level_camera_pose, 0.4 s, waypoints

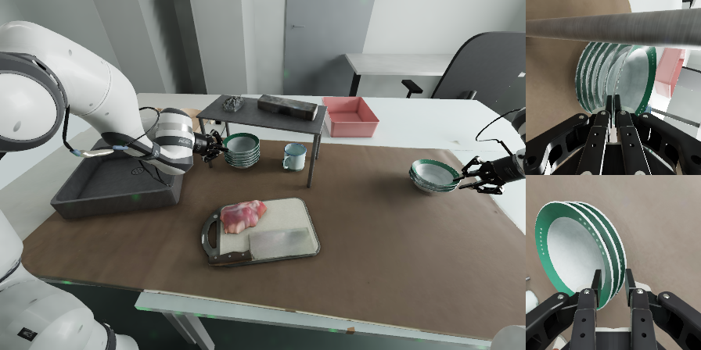R 678 547 580, -33 83 46, 49 57 -66, 29. L -165 505 755, 61 57 55, 40 -82 41, 6. Camera 623, -1 65 76, 100 2 0
R670637395467583546549557434029 L459626439561557555540418541006

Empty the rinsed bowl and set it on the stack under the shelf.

R669637395466582546549557434030 L459626439561557555541418540019
